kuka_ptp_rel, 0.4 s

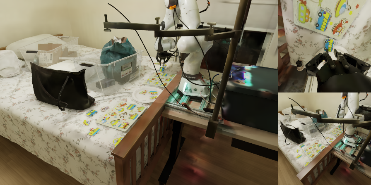R joints -35 27 -12 -138 -3 179 28, 368 -412 79, 11 -24 -96, 93 36 2, 29. Camera -228 1201 718, 41 -77 -49, -88 -47 0

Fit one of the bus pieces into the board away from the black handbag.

PTP_REL {A1 -0.06, A2 -0.03, A3 0.01, A4 -0.06, A5 -0.07, A6 0.04, A7 0.01}
GRIP(28.4)
